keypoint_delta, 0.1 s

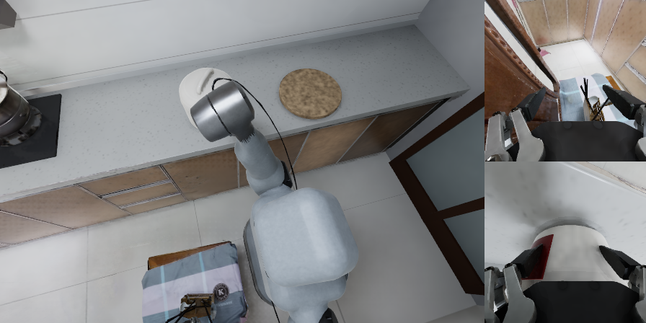R -100 932 629, -27 85 44, -85 0 -52, 100. L -231 1058 -248, -81 58 -7, -6 3 100, 100. Camera 1382, 0 91 41, 100 0 0

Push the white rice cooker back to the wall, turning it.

R470493513507497504499496517
